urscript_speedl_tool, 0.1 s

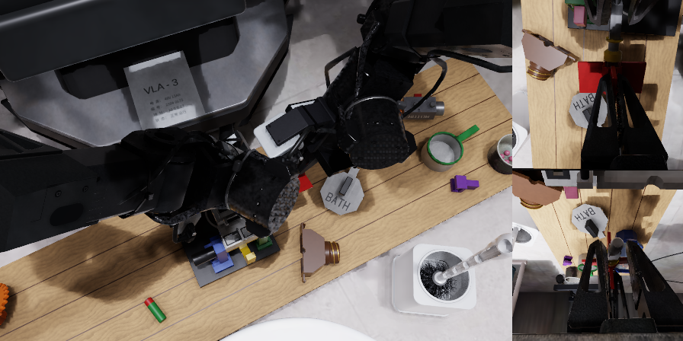R 7 622 211, 36 92 18, -48 2 88, 15. L 56 617 235, -37 89 -25, -49 4 87, 3. Camera 912, 0 94 35, 100 0 0

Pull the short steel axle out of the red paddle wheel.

speedl(in_tool([0.001, 0.003, -0.001, 0.02, -0.04, 0.01]), a=5) # right
rq_move(255) # right
speedl(in_tool([0.001, -0.003, 0.000, 0.00, 0.00, 0.00]), a=5) # left
rq_move(255) # left
